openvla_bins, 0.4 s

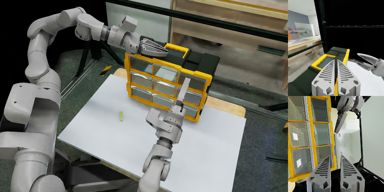R 167 -46 853, 38 -85 36, -6 -41 -91, 41. L 85 -184 916, 94 26 21, -6 74 -67, 9. Camera 897, 0 -67 -74

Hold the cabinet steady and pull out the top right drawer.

129 126 132 126 129 123 87 128 128 128 128 128 128 21
